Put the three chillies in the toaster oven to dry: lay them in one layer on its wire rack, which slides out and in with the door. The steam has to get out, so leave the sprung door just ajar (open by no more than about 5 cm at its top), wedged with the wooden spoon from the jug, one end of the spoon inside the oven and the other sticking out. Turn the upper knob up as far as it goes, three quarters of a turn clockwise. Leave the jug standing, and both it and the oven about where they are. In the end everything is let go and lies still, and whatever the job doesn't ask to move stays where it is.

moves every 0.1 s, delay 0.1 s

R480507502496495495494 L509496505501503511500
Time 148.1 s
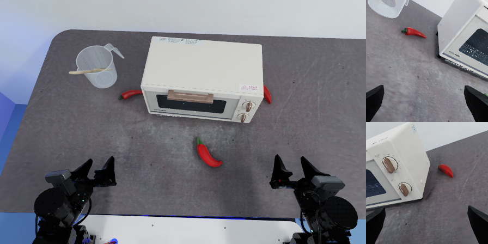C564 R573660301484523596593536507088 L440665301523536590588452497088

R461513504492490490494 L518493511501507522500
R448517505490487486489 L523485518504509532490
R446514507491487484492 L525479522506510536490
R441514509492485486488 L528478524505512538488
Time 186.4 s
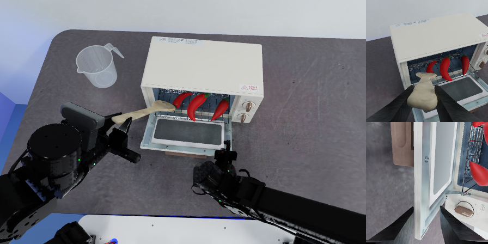C564 R529672310507567574504426567027 L469614309535546582592501460024

R504464524506503500500 L509506518501490500490
R504467524504502499500 L509506518501490500490
R504472524500501499500 L509505518501490500490
R504476523496500499500 L509503519501491499490
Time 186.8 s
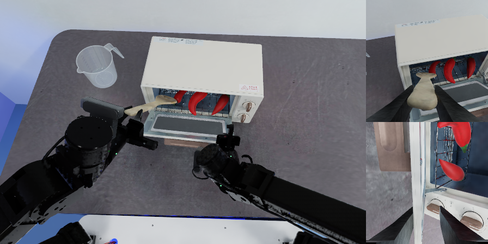C564 R530661318508564577506423563027 L474618315526546585595502469024

R504479525495500499500 L509502519502491499490
R503482525494500499500 L509501519502491499490
R503485526494500500500 L508505519502491500490
R503487527494499500500 L506509519503492499490
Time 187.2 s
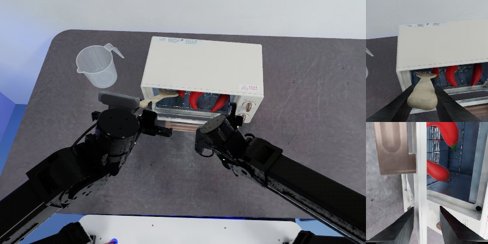C564 R531654328508569572507428569027 L478621322518546587598501479024

R503491523495499500500 L504510516503493499490
R502494519495499499500 L504510513503495500490
R500498509496499499500 L502507508502497500490
R500500502 L501503503
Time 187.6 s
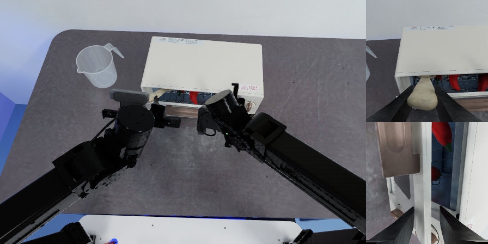C564 R532650337508573568508432573027 L480624328512543590599501486024

hold
hold
R499487496500497498500
R500474494500496496500
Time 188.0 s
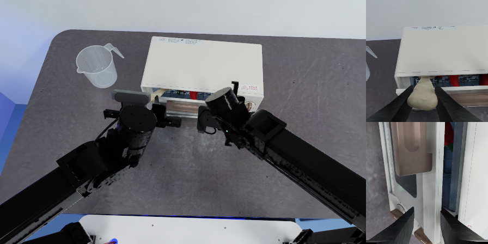C564 R532650337508574567507433574027 L480625328512542590599501487024

R503466490504489488504
R507466487508482479500
R511483489511479471500
R513500493513478468500
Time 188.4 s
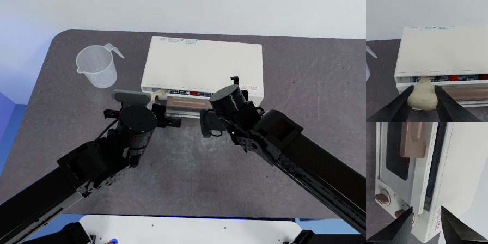C564 R533638334508568573485429568030 L480625328511542590599501487024

R513512497515479467500
R511512499518480467500
R511512499519483466500 L500499500500500500524
R512512499520485466500 L500499500500500500524
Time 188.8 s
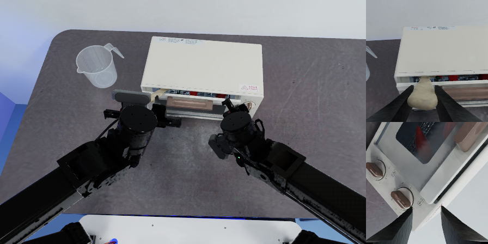C564 R537643331511554584445433550030 L480625328511542590599501487024

R513511498521488466500 L500500500500500501520
R514510498522490466500
R515508498521494467500 L495493484499499500500
R514507498520496469500 L492486469
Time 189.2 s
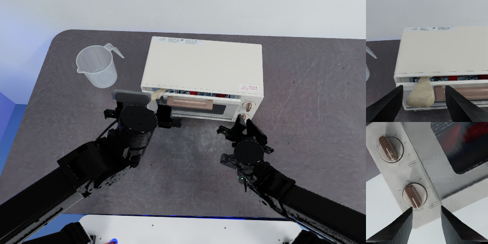C564 R542652329512525596411460522030 L481624327512542590599501487047

R511503498516498475500 L485482461
R509501498513499480500 L479484462
R505498498508499488500 L476491471
R503497498503500495500 L474495480
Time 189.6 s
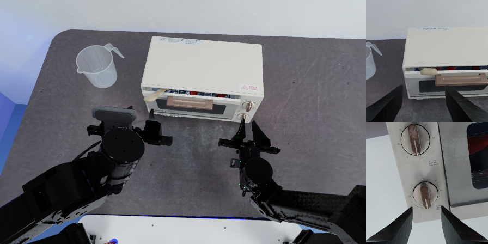C564 R545656328514504599402486514030 L475617314513541590599500486047

R501497499 L484500490
L493503496
L498506500
L498505500
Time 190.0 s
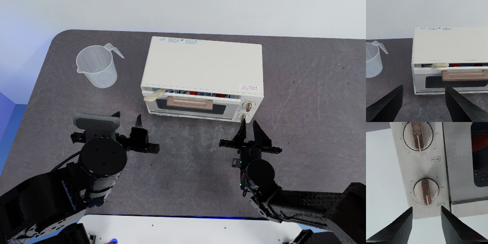C564 R545655328513502599402487514030 L471615310512541590599499487047

L499505500
L499505500
L499504500
L499502500
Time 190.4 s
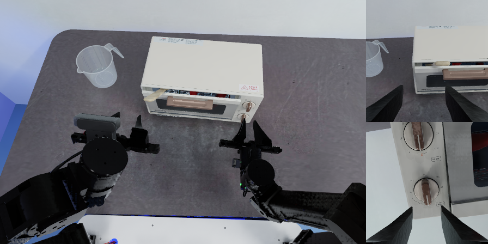C564 R545655328513502599402488514030 L470616310511542590599500487047

hold
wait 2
R502501512
R504502524
R503501528
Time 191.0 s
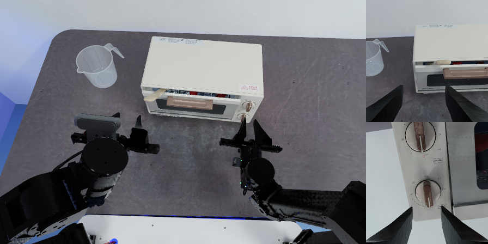C564 R546655331514503599402488514030 L470616310511542590599501487047

R501500524
R500499514501499500494
R500500505501499500494
R500499502
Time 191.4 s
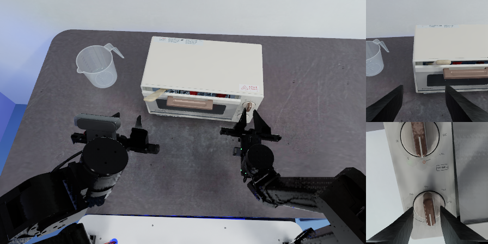C564 R547656338514503599402488514028 L470616310511542590599501487047

R501498501
hold
hold
R500499501500501500475
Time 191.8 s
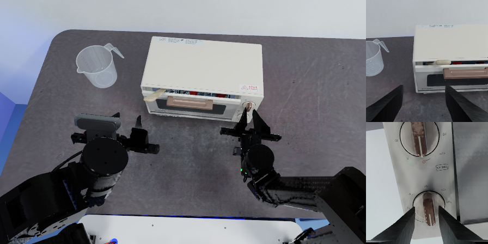C564 R547656338513502599402488513025 L470616310511542590599501487047

R500500501500500500475
R502500500500501500488
R501500500500501500488
R501500500500501500488
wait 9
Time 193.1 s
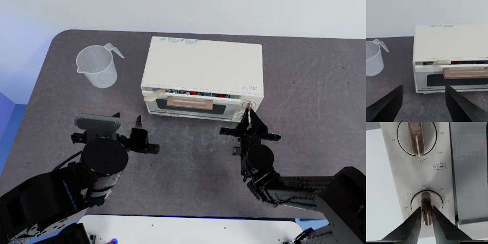C564 R546656338513502599402488513012 L470616310511542590599501487047

R501500500502501523490
R501500500504501545490
R501500500505500560490
R501500500505500564490
R501500501506500565490
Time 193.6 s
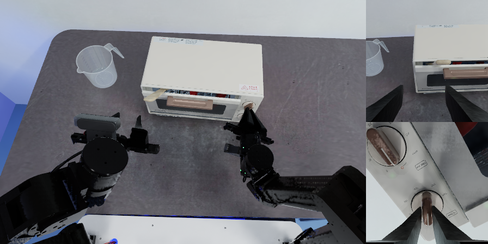C564 R547655338513504599421441512012 L470616310511542590599501487047

R501500501506500565490
R500499501506500566490
R500499501506499566490
R500499500507500566490
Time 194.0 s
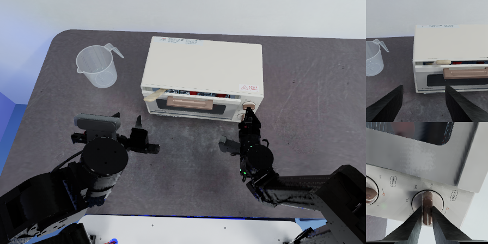C564 R548655338511505599476403508011 L470616310511542590599501487047

R500498500507500566490
R501498501507500566490
R501498501507500566490
R501498500507500566490
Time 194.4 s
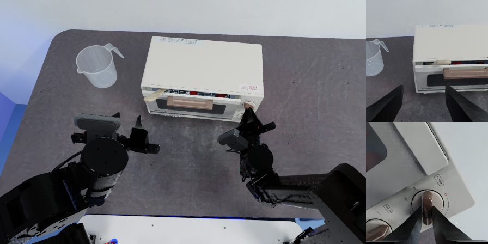C564 R550656338508504600560420499011 L470616310511542590599501487047

R501498500507500566490
R501498501506501566490
R501497501506501566490
R502498500506501565490
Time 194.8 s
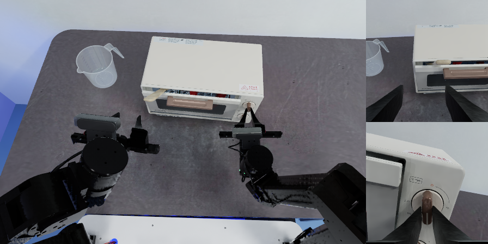C564 R549658338507502600599488494011 L470616310511542590599501487047

R502498500507501565490
R502498500506501565490
R502498500506501566490
R502498500506501565490
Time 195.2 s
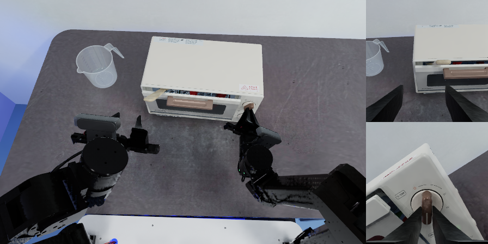C564 R548659338507500600578562495011 L470616310511542590599501487047

R503498500506502565490
R503498500505502552490
R503499500503501539490
R503499500502501526490
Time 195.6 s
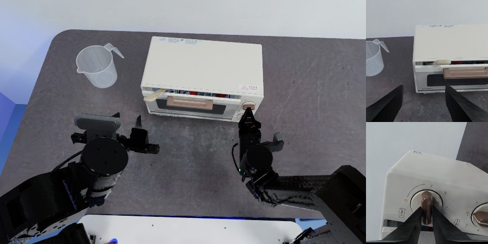C564 R547659338509499600518598500011 L470616310511542590599501487047

R503499500502501519490
R503499500501501515490
R503499500501501513490
R500500500500500500490
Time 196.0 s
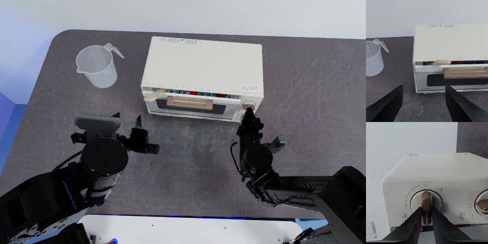C564 R547658338510499600498600501012 L470616310511542590599501487047

R500500500500500500490
hold
hold
R500500500500500500523
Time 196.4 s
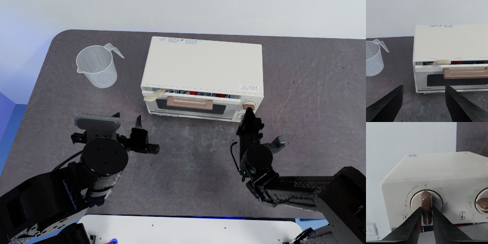C564 R547658338510499600497600501012 L470616310511542590599501487047

R500500500500500500523
R499500500500499500518
R495500500500497500500
R495500500
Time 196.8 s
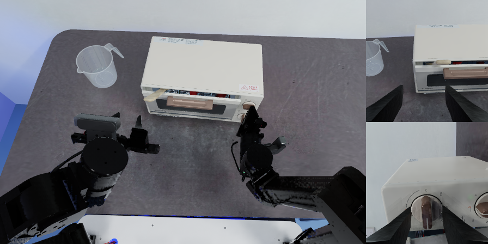C564 R548658338512499599497600501033 L470616310511542590599501487047

R496500500
R498500500
hold
hold
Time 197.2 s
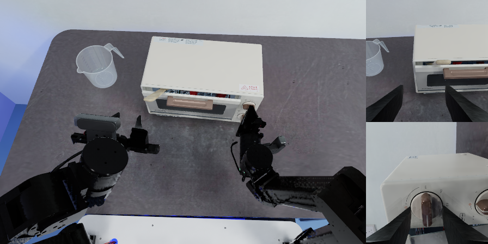C564 R547658338511499599496600501033 L470616310511542590599501487047

R499499487
R498497475
R498494469
R499492470
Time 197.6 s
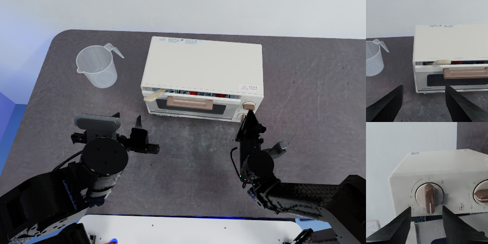C564 R546657332509498600496600502033 L470616310511542590599501487047

R500492476
R501492481
R502497490
R502501496
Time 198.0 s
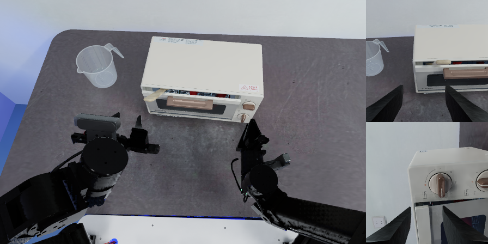C564 R545652324509498600495600503033 L470616310511542590599501487047

R501503499
R501502499
R501502499
R501502499
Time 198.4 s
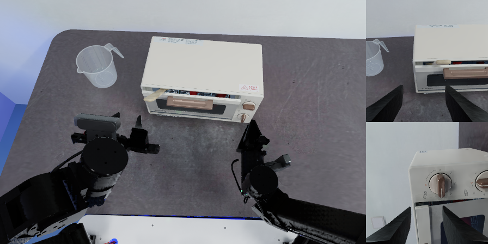C564 R545652323509498600496600502033 L470616310511542590599501487047

R501502499
hold
hold
hold
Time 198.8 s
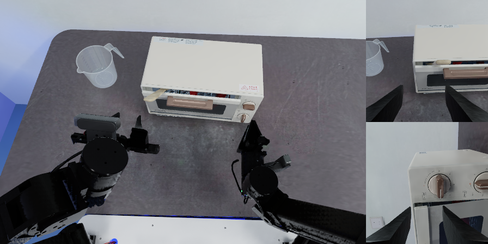C564 R545653323510499600496600502033 L470616310511542590599501487047

hold
hold
hold
hold
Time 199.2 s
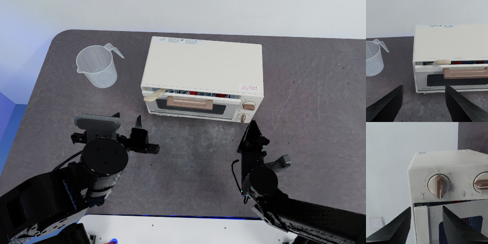C564 R545653323510499599497600502033 L470616310511542590599501487047

hold
hold
hold
hold
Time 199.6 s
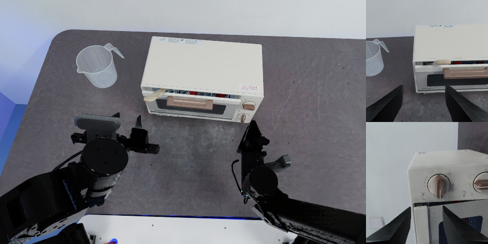C564 R545653323510499599497600502033 L470616310511542590599501487047

hold
hold
hold
hold
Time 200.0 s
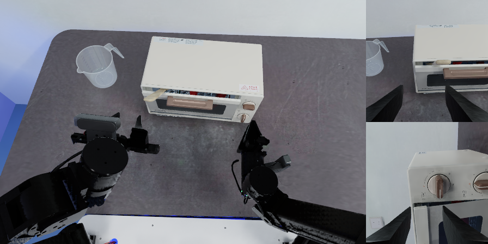C564 R545653323510499599497600502033 L470616310511542590599501487047

done
